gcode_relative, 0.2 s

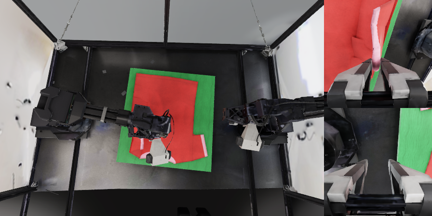R -16 -285 208, 0 0 -100, 10 99 0, 32. L -64 85 216, 4 40 -92, -17 91 39, 12. Camera -148 14 962, 23 0 -97, 3 -100 1

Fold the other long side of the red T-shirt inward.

T1 G91 G1 X0.0 Y0.0 Z0.0 A0.0 B0.0 C0.0 S33.0
T2 G91 G1 X-3.4 Y-38.2 Z-6.4 A-1.5 B0.1 C0.1 S4.9
